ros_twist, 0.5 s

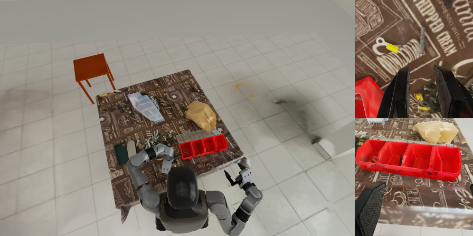R 166 -281 156, 89 37 -29, 37 -93 -4, 82. L 250 62 59, 2 0 -100, 25 97 0, 22. Camera -95 29 1126, 53 -3 -85, -6 -100 0

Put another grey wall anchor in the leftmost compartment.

right_twist: {linear: {x: 0.000, y: 0.000, z: 0.000}, angular: {x: 0.00, y: 0.00, z: 0.00}}
right_gripper: {position: 0.082}
left_twist: {linear: {x: 0.002, y: 0.000, z: 0.000}, angular: {x: 0.00, y: 0.00, z: 0.00}}
left_gripper: {position: 0.023}
